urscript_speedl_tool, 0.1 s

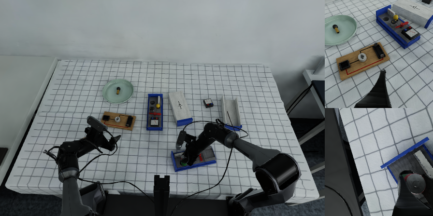R 106 854 303, -41 90 -16, 30 30 91, 26. L -210 760 377, 44 63 65, 82 1 -57, 69. Camera 928, 1 83 56, 100 -1 0

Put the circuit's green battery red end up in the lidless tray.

speedl(in_tool([-0.007, -0.005, 0.013, -0.12, 0.07, -0.07]), a=5) # right
rq_move(207) # right
speedl(in_tool([0.000, 0.000, 0.000, 0.00, 0.00, 0.00]), a=5) # left
rq_move(76) # left
